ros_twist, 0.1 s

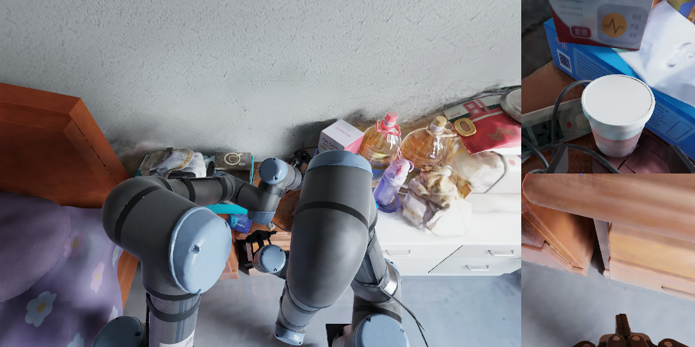R 305 -17 291, 34 13 -93, 29 -96 -3, 0. L 528 -202 485, 43 -46 -78, -70 -71 4, 87. Camera -98 -43 1299, 64 2 -77, 1 -100 -2

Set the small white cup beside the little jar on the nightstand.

right_twist: {linear: {x: 0.000, y: 0.000, z: 0.000}, angular: {x: 0.00, y: 0.00, z: 0.00}}
right_gripper: {position: 0.000}
left_twist: {linear: {x: 0.021, y: -0.028, z: -0.042}, angular: {x: 0.00, y: 0.00, z: 0.00}}
left_gripper: {position: 0.088}
